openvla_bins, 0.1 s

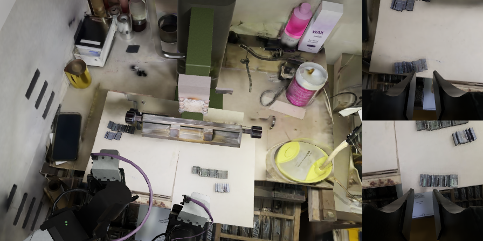R 13 242 819, 17 -48 86, 96 27 -4, 28. L -167 156 845, 6 -50 86, 100 4 -4, 25. Camera 901, 2 -43 -90

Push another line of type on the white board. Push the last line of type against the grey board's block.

128 129 129 128 128 128 85 128 129 130 129 129 128 76
